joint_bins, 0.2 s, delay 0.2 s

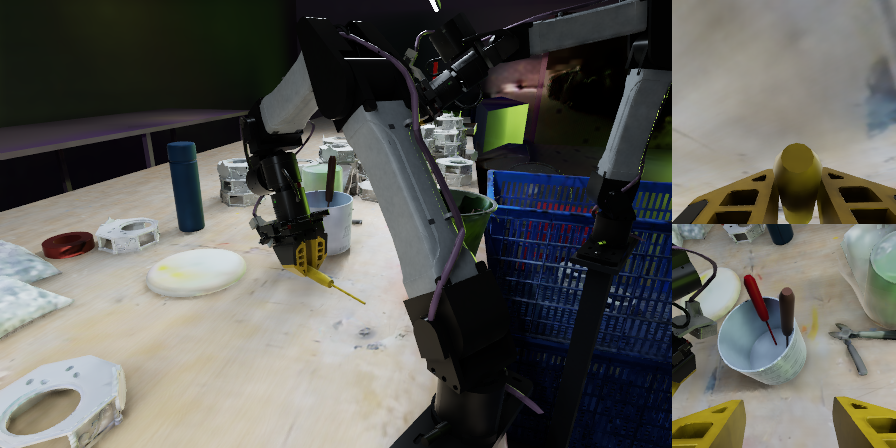R joints 30 85 73 -24 -8 13, 367 -66 247, 61 53 -59, 47 -84 -26, 42. L joints -13 128 99 -82 3 -9, 330 224 38, -36 3 -93, -6 -100 0, 17. Camera -124 629 342, 65 -68 -35, -72 -69 0

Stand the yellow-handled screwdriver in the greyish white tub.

128 128 128 128 128 128 113 125 105 116 146 124 118 5
